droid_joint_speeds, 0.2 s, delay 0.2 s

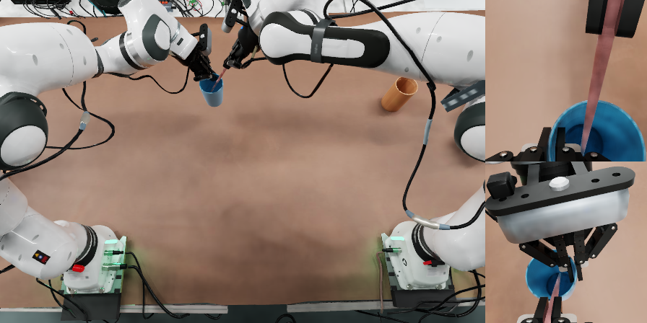R joints 24 24 24 -94 18 140 -44, 502 69 314, 4 54 -84, 98 -19 -8, 8. L joints -31 17 0 -113 -38 138 87, 532 125 212, -3 -49 -87, -100 1 2, 8. Camera -76 22 1048, 34 1 -94, -1 -100 -1

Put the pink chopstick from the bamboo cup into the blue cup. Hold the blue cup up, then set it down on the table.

[0.01, 0.02, 0.00, 0.02, -0.01, 0.00, 0.00, 0.96, 0.00, 0.00, 0.00, 0.00, 0.00, 0.00, 0.00, 1.00]
